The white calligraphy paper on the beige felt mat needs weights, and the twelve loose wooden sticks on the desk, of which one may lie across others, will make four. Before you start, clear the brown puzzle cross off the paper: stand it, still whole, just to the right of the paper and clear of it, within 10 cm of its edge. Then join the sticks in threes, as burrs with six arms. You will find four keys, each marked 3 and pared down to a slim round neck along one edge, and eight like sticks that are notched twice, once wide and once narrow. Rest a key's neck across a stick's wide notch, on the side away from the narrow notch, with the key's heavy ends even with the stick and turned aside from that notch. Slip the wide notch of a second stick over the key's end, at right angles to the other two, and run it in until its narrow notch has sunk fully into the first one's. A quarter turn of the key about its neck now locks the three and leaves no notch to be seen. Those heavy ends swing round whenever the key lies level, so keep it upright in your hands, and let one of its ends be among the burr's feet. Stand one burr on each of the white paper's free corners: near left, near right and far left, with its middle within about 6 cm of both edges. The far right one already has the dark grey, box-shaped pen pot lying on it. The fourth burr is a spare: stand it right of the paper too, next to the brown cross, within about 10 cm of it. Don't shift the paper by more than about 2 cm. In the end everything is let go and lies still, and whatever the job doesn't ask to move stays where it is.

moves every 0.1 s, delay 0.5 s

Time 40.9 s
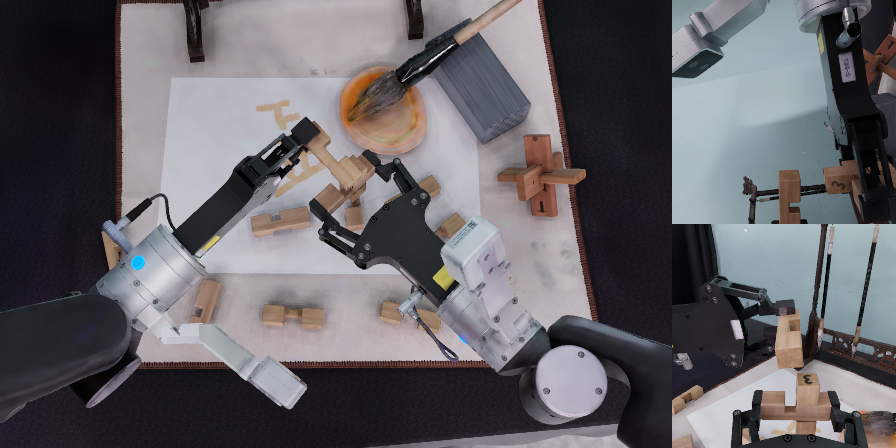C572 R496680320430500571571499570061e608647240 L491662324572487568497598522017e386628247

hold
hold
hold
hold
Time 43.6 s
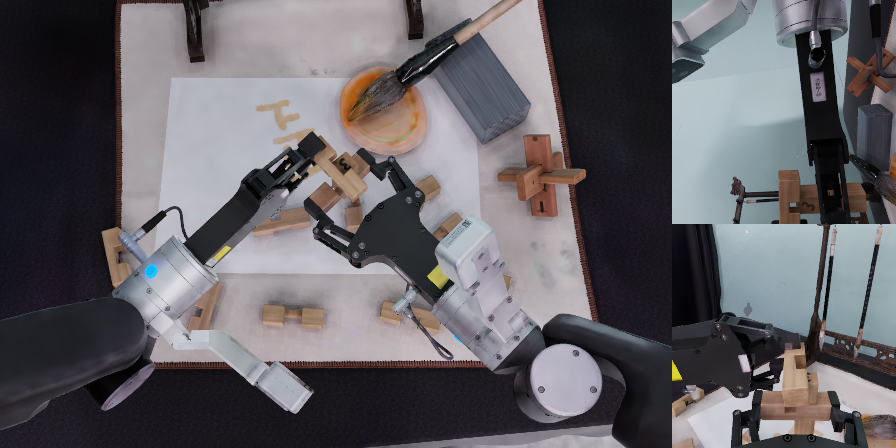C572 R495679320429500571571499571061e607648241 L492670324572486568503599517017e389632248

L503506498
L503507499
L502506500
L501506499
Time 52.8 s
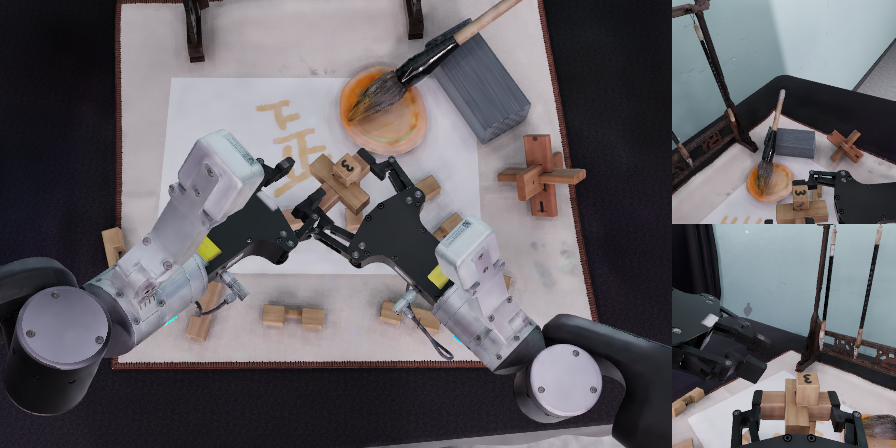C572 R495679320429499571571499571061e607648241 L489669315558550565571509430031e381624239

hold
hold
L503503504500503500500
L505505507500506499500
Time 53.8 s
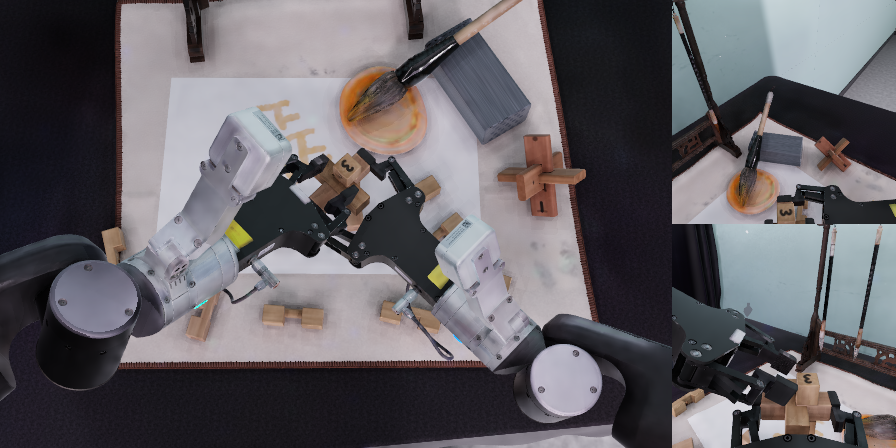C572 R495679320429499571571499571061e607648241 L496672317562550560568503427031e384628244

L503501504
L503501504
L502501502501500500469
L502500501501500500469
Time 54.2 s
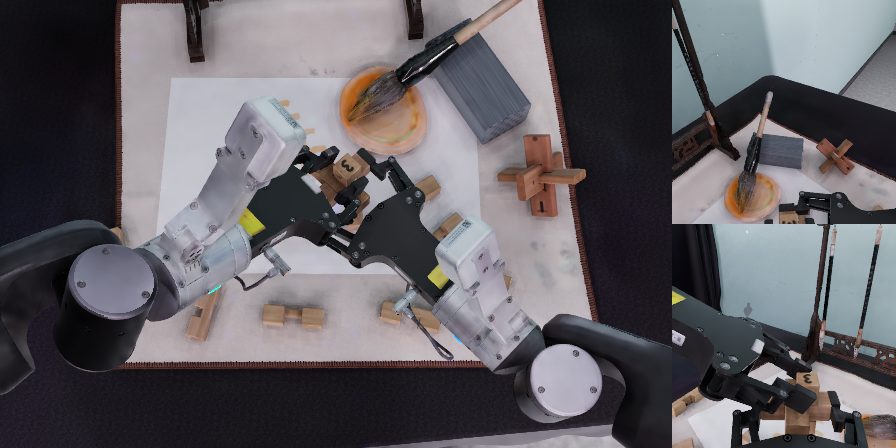C572 R495679320429499571571499571061e607648241 L498674320563550560568503426031e387630246

L501500500500500500481
L500500500500500500484
R500499500500493500490 L501499499500507500484
R501499499501486499490 L501499498499514500484
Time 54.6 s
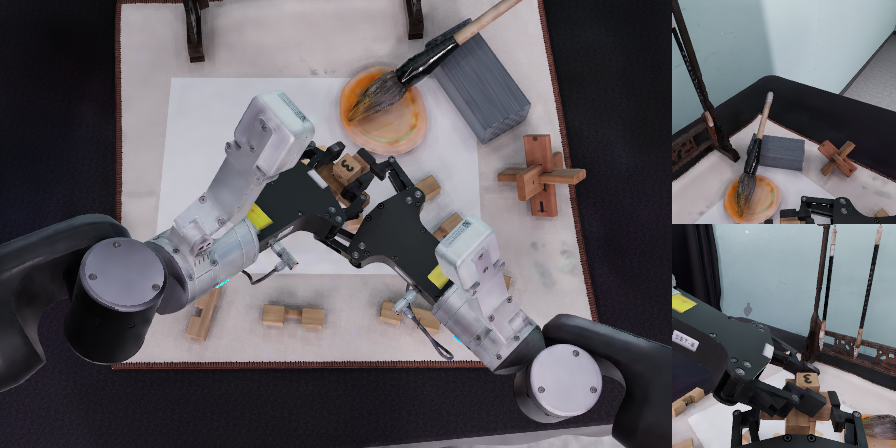C572 R495679320429499571571499571061e607648241 L499675321563550560568503426025e388631248

R502497501502484499490 L500497500500516500490
R501497502501483500490 L500497501501517500490
R501498502502483500490 L500498501500517501490
R502497502502484499490 L500498501500516501490
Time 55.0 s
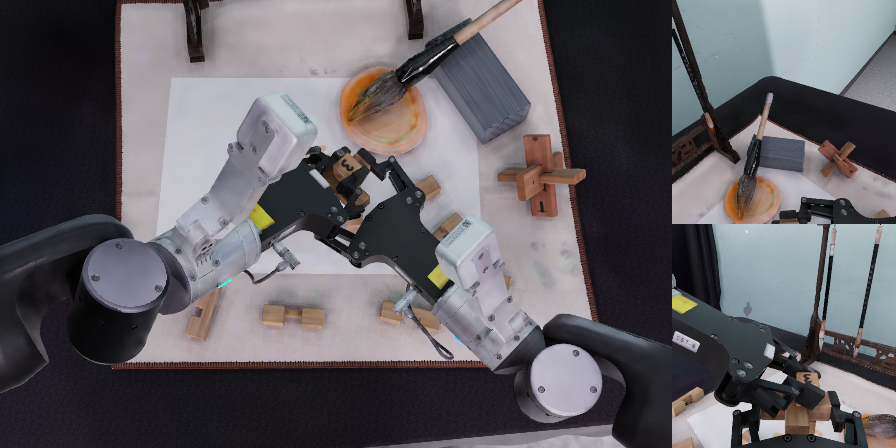C572 R495680320428500569569500572061e608647241 L499676321564550559566504425017e388630248

R501498503501484499490 L500498501501516500490
R501498503502484500490 L499498502501516500490
R501498504502484500490 L499498502500516501490
R501498504501484499490 L499498502500516501490
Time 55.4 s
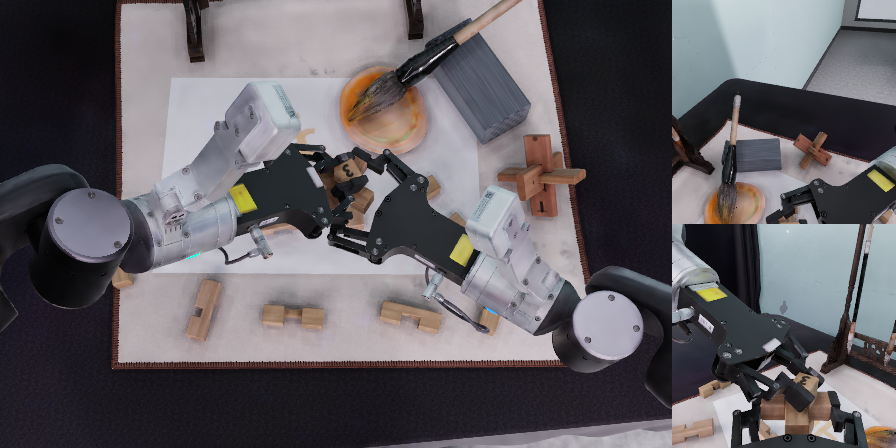C572 R496680319414500550550499586061e609643244 L500676320576551541546503411017e387626249

R501498505501484499490 L499498503500516500490
R501498505501484500490 L499499503500515500490
R500499505501491500490 L500499504501508501490
R499499505 L500499504
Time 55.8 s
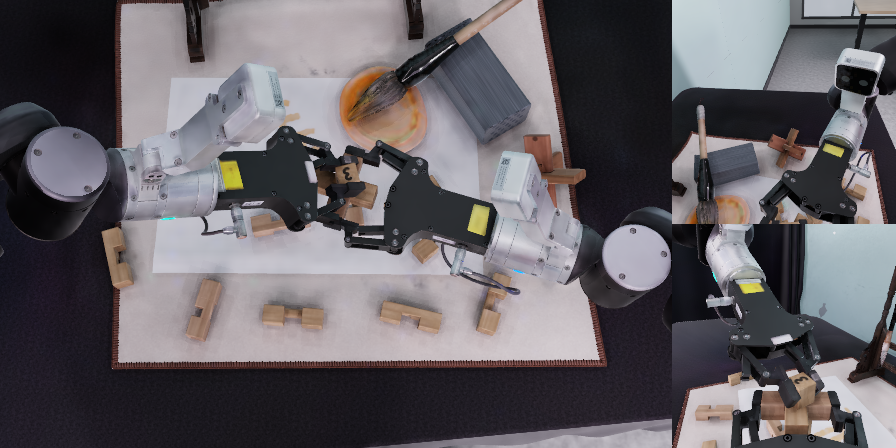C572 R496680318404500527527498596061e607641250 L500676319583551520522503403017e389623253

R500499502
hold
hold
hold
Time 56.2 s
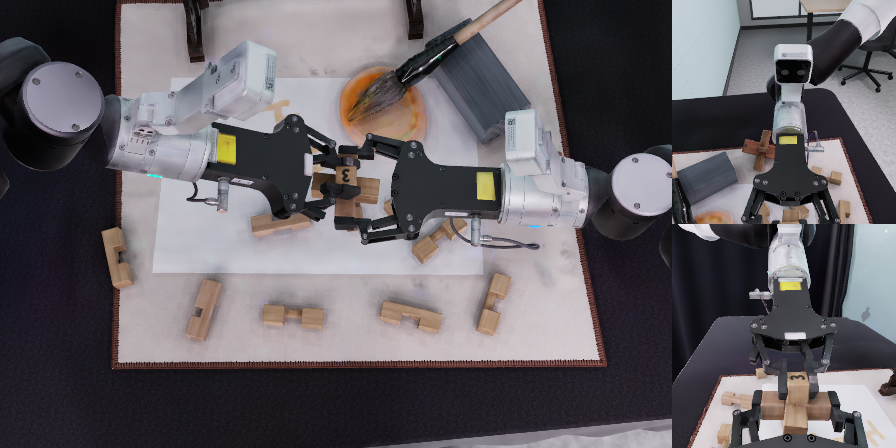C572 R496680319400500504504498600061e601642257 L499675319586552501500502400017e393622259

hold
R500499500500501500514
R500499500500501500511
R500500499500500500509
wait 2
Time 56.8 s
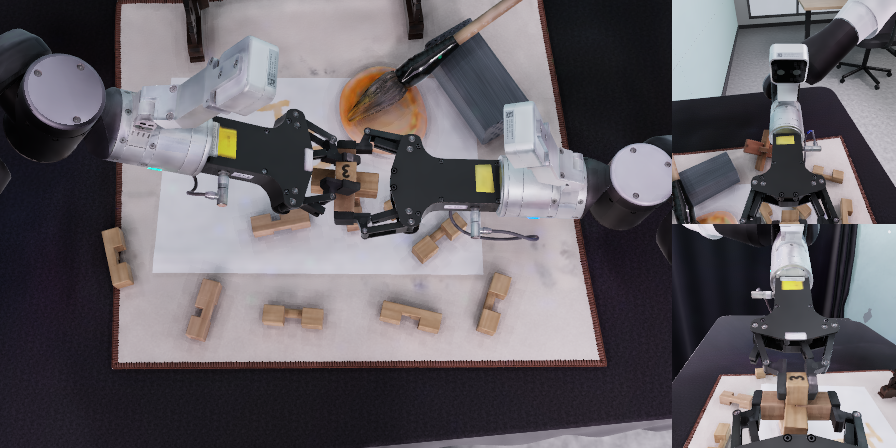C572 R496680319400500503503497600061e600642258 L499675319585552501499503400017e394622260

hold
hold
R509500500
R519501499
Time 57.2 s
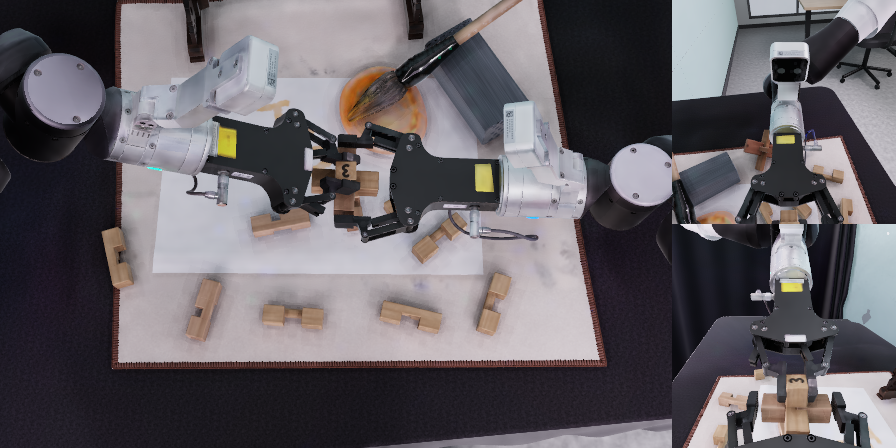C572 R496679320400500504504497600070e600642258 L499675319585552501499503400017e394622260

R527503498503497495500
R529506496506494490500
R526505496511489484462 L493502507
R522506495514485479462 L485505513500498499490
R519502496516484478474 L474509524500493500490
R519502495516484477493 L467512529499489500490
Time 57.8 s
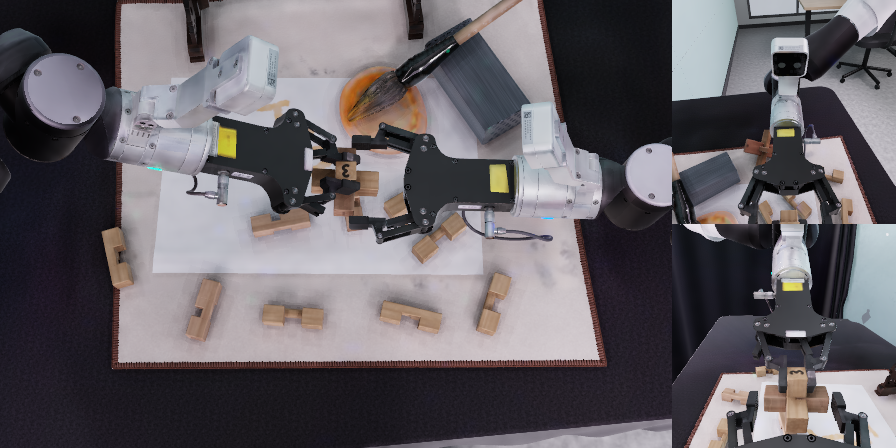C572 R501680319400501502502496600070e602640258 L499675319585552501499503400017e394622260

R518503494516483477500 L458513537499484499490
R517503494516483477500 L453516541499481499490
R517503493516483477500 L449518543499479499490
R517503492516483478500 L449517543499479499490
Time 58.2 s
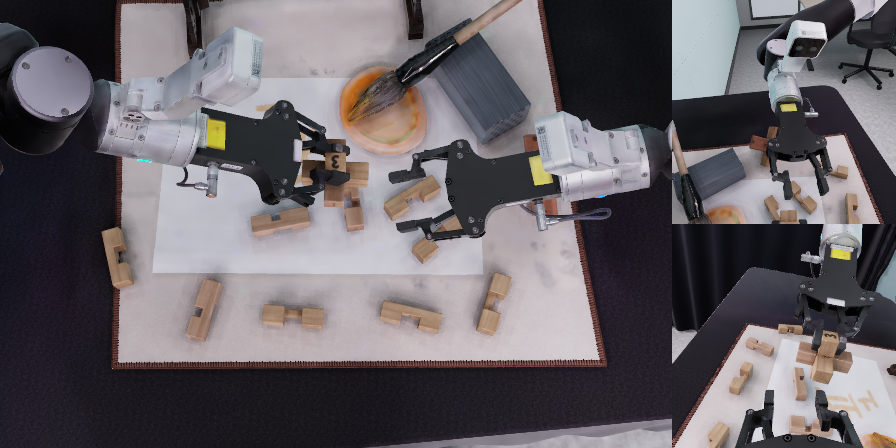C572 R511684315405527487482482597037e606633259 L496676323586552503501503400017e393622260

R517504493516483478500 L452518540499481500490
R517505492516483477500e500472509 L456518538499483500490
R516504491516483477500e498470510 L469522528499489499490
R517504492516483477500 L479526519500494499490e514517505
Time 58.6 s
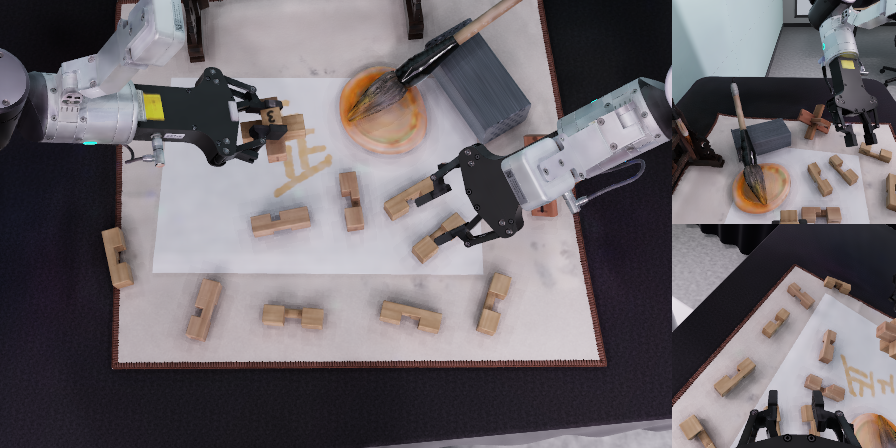C572 R519687312426562476451473583033e608623263 L479682338583551522524502403017e391623257

R515504492515484478500 L491525508e512516504
R513505491513484479500 L497520502
R512508491511487483500e491480510 L500511500
R512511491509490487500e492479509 L499505500
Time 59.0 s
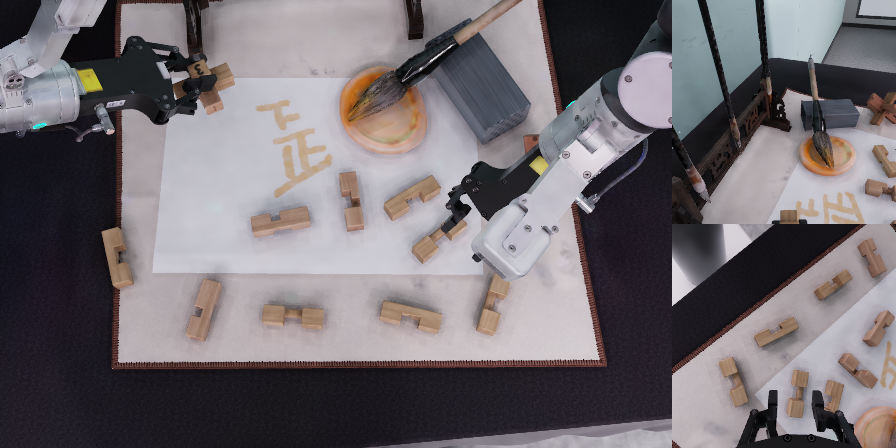C572 R527691309458588479424478561033e608615266 L460689354576551541547501412017e392626256

R510514495505494492500
R503517497501497497500
R501512499
R500505498e497495502
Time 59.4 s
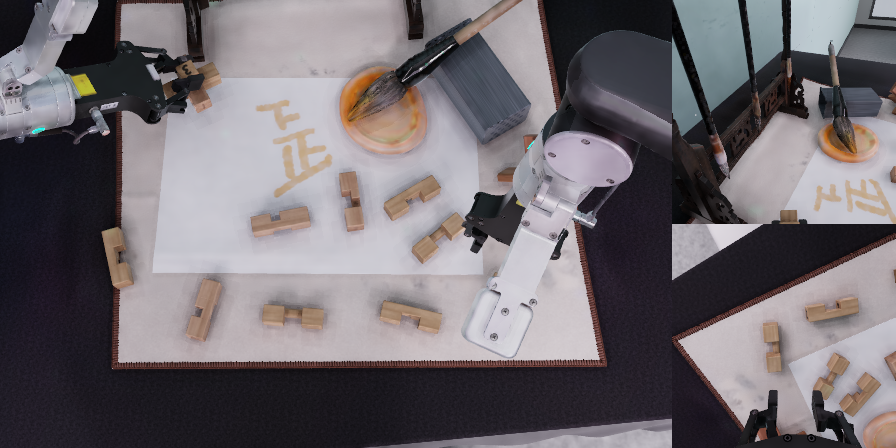C572 R535694306491599493408494540033e606609269 L457697357574550544551501414017e396631257

Re498494502
R500499502
hold
hold
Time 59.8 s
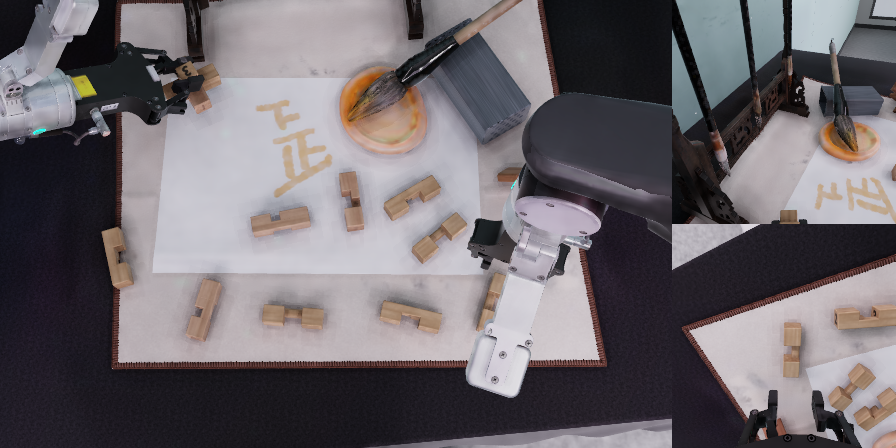C572 R538700304501600499405501532033e604605272 L457698357574550544551501414017e396631257

L501502499
L503505498499500499490
L502504498
L501503499
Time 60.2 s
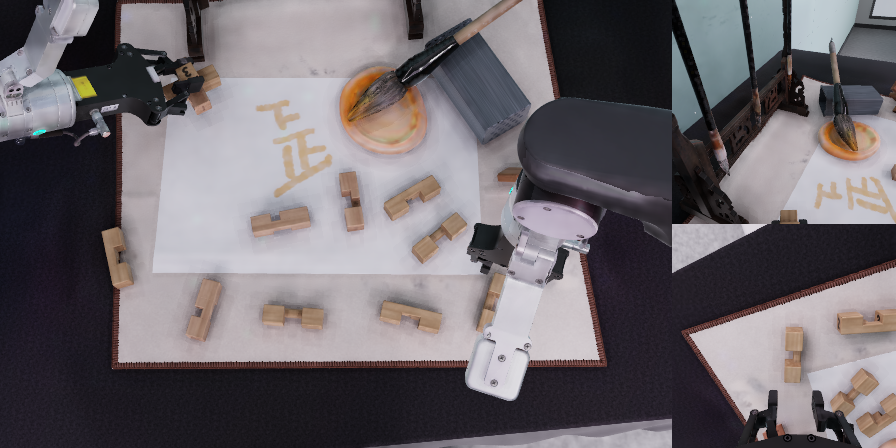C572 R538700304501600499405501532033e603604272 L457698357574550544551501414017e396631257

L500503501
L500503501
L500503500
L500503499
L500503499
L500503500
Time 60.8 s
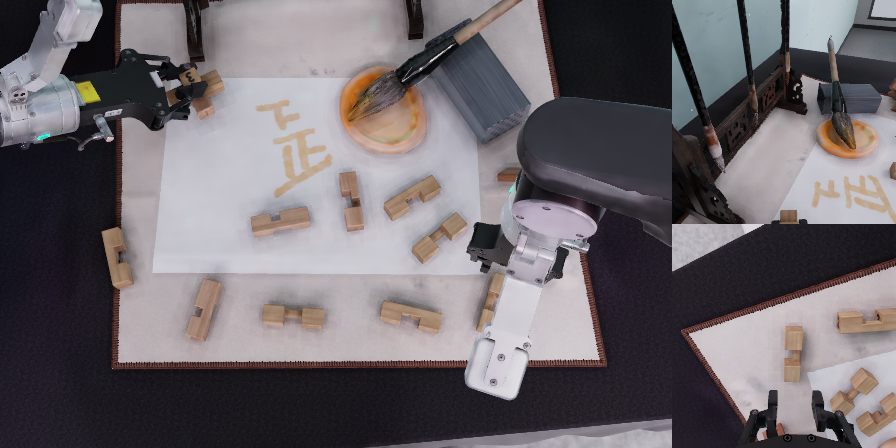C572 R538700304501600499405501532033e603604272 L457700357575550544551500414017e397632258

L500504500
L500504500
L500500500
hold
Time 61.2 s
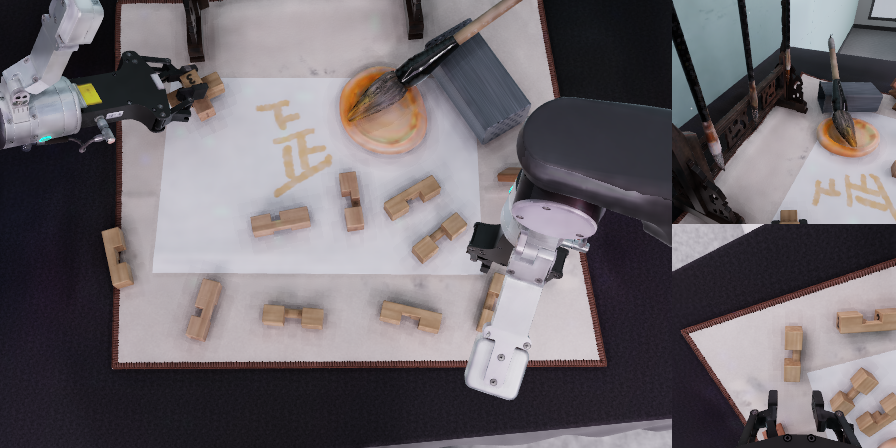C572 R538700304501600499405501532033e603604272 L457701357575550544551500414017e397633258

hold
hold
hold
L499501500500500500515
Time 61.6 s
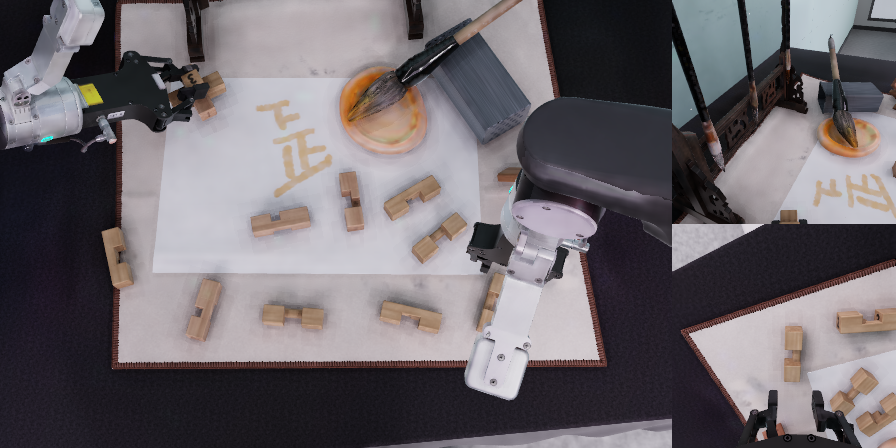C572 R538700304501600499405501532033e603604272 L457701357575549544551500414017e398633258

L499501500501500500515
L500500501501500500512
L500500500
hold
hold
